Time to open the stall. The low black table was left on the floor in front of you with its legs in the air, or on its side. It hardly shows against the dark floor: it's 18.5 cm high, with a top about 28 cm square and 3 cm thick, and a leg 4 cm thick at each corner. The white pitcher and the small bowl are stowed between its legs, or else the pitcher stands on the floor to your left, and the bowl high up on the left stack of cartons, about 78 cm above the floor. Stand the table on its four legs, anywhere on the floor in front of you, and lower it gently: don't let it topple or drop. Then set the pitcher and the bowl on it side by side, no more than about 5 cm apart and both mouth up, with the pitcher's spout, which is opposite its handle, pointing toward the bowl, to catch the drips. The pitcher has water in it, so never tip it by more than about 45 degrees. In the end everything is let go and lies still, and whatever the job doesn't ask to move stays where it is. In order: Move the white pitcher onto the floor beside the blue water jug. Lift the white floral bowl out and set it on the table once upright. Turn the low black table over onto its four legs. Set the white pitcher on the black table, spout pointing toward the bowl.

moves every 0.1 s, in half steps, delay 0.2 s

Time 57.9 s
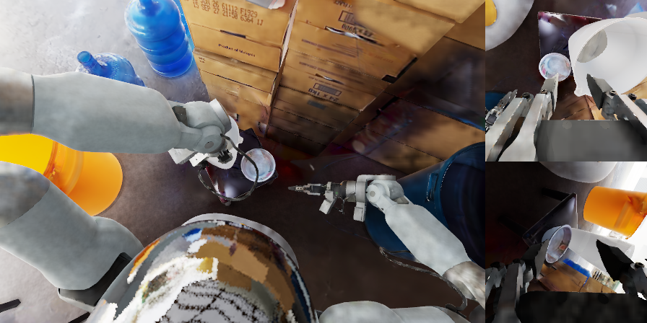C573 R547721290417553516445418486067e628627207 L487679312510598515448493585042e419541282

hold
hold
hold
hold
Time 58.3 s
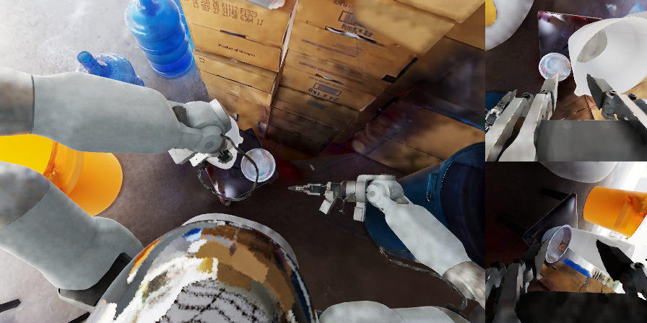C573 R547721290417553516445418486067e628627207 L487679312510598515448493585042e419540282

hold
hold
hold
hold
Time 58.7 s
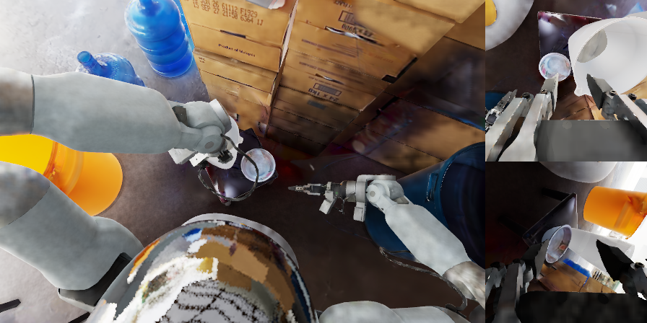C573 R547721290417553516445418486067e628627207 L487679312510598515448493585042e419540282

done
